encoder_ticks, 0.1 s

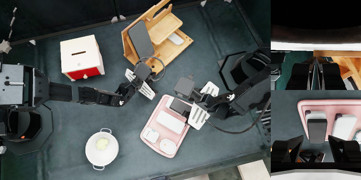R joints 27 -5 37 -25 55 87, -88 -159 82, 25 27 -93, -71 70 1, 54. L joints -2 32 21 -53 -39 31, 85 -89 23, 48 -79 -39, 85 52 -2, 0. Camera -181 22 665, 32 -3 -95, -22 -97 -5
2350,1987,2464,1765,2670,3039,54,2026,2411,2286,1442,1604,2398,0

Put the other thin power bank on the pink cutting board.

2318,1915,2494,1781,2702,3011,55,2028,2429,2299,1428,1612,2405,0
